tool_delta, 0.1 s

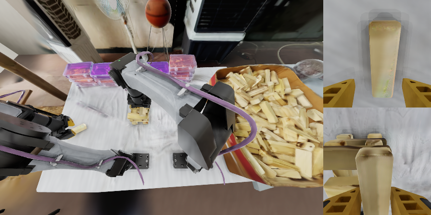R -95 420 200, 0 100 1, 100 0 0, 29. L -495 510 98, 2 100 -2, -52 3 85, 52. Camera 554, 0 91 42, 100 0 0

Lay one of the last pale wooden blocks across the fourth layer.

R495499498500498500478 L506507493497500501501
